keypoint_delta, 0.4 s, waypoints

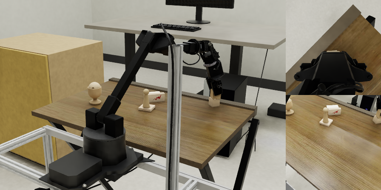R 247 391 1151, 30 95 5, 18 -1 -98, 28. Camera 449, 0 33 94, 100 0 0

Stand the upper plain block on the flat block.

R499473499501500494498501516
